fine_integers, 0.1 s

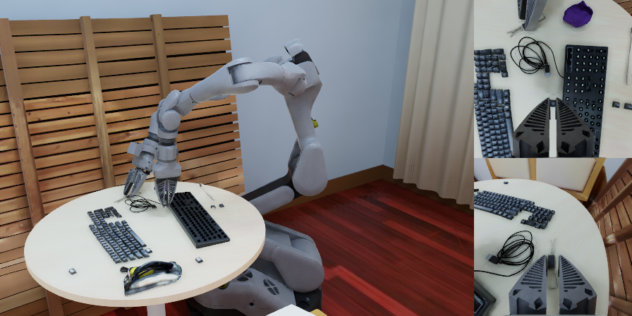R 533 185 20, 38 46 -80, 78 -62 1, 31. L 358 353 57, 8 -1 -100, -89 -45 -7, 14. Base. Camera 101 1923 809, -1 -94 -34, -100 1 0
53298,18465,2016,-24778,-12004,-8299,3086,35824,35314,5718,-26387,16330,-1148,1355,0,0,0

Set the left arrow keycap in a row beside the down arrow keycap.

53243,18503,1955,-24775,-11969,-8283,3059,33028,34668,5781,-26256,16548,-969,874,-7,8,4
